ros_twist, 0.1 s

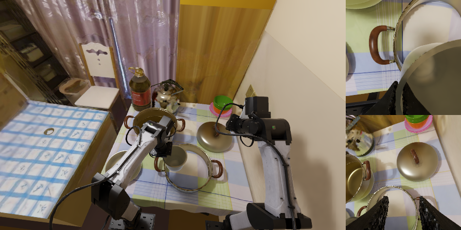R 345 -189 376, 66 7 -75, -19 -95 -26, 41. L 260 110 199, 12 -14 -98, -4 -99 13, 9. Camera -99 53 870, 69 4 -72, 9 -100 3

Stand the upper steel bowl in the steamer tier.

right_twist: {linear: {x: 0.000, y: 0.000, z: 0.000}, angular: {x: 0.00, y: 0.00, z: 0.00}}
right_gripper: {position: 0.041}
left_twist: {linear: {x: 0.004, y: -0.116, z: -0.081}, angular: {x: 0.05, y: 0.02, z: 0.05}}
left_gripper: {position: 0.000}
